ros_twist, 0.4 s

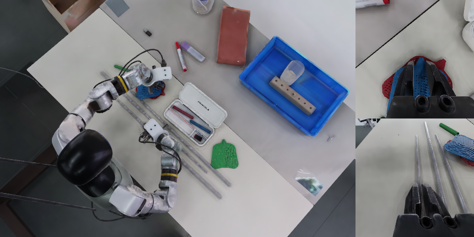R 236 36 10, 3 85 -52, 100 -5 -2, 6. L 404 98 16, 32 -30 -90, -66 -75 2, 17. Camera 65 -269 1431, 19 16 -97, 65 -76 1

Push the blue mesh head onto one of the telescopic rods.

right_twist: {linear: {x: -0.092, y: -0.094, z: 0.018}, angular: {x: 0.10, y: 0.00, z: -0.05}}
right_gripper: {position: 0.001}
left_twist: {linear: {x: -0.043, y: 0.033, z: 0.054}, angular: {x: 0.03, y: 0.02, z: -0.18}}
left_gripper: {position: 0.007}
